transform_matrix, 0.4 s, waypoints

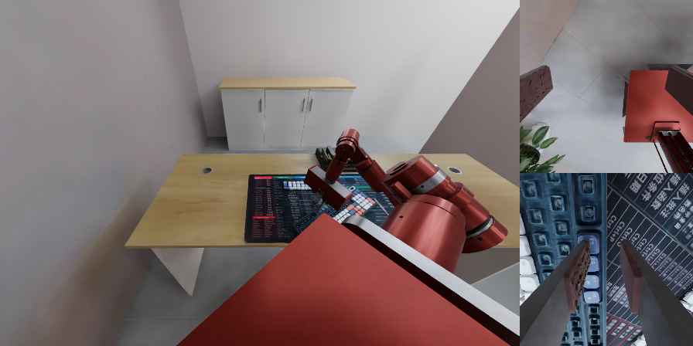R 301 -513 51, 11 -2 -99, 99 -8 11, 24. L 445 412 78, -2 0 -100, 0 -100 0, 94. Base. Head -40 40. Camera 93 -36 631, 59 -49 -64, -65 -76 0
right matrix: 0.082 0.990 0.112 0.301 0.997 -0.080 -0.018 -0.513 -0.009 0.113 -0.994 0.051; gripper: 0.024
left matrix: 1.000 0.000 -0.017 0.445 0.000 -1.000 -0.004 0.412 -0.017 0.004 -1.000 0.078; gripper: 0.094
base: 0.000 0.000 0.000
head: -0.697 0.698

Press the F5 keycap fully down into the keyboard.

right matrix: 0.079 0.990 0.113 0.302 0.997 -0.079 -0.011 -0.512 -0.002 0.113 -0.994 0.046; gripper: 0.022
left matrix: 1.000 -0.002 -0.016 0.445 -0.002 -1.000 -0.005 0.412 -0.016 0.005 -1.000 0.078
base: 0.000 0.000 -0.001
head: -0.695 0.696
